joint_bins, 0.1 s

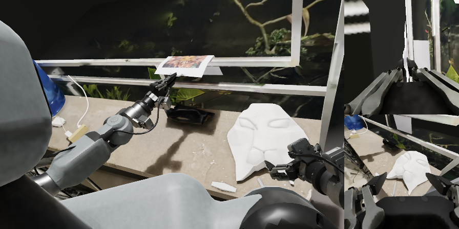R joints -114 78 73 134 19 -29 -42, 302 -322 190, 79 24 -57, 29 -96 -1, 100. L joints 9 -59 44 -79 31 -3 -10, 677 -75 280, 69 -72 -1, -1 0 -100, 8. Camera -75 -183 848, 69 17 -70, -9 -94 -32

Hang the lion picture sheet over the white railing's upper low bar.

128 128 128 128 128 128 128 255 131 126 129 133 131 127 120 0
